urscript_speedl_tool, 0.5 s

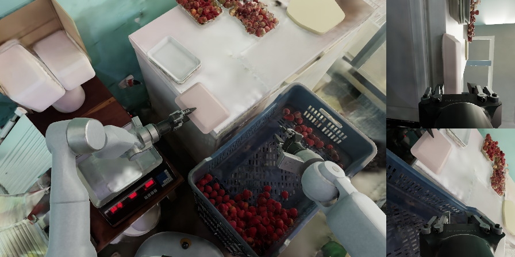R 289 898 339, -9 68 72, 34 -66 67, 30. L -1 1069 490, 82 18 55, 14 -98 12, 49. Camera 1283, 0 93 36, 100 0 0

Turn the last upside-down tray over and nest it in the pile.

speedl(in_tool([0.000, 0.000, 0.000, 0.00, 0.00, 0.00]), a=5) # right
rq_move(179) # right
speedl(in_tool([0.004, 0.134, 0.016, 0.01, 0.00, 0.00]), a=5) # left
rq_move(193) # left
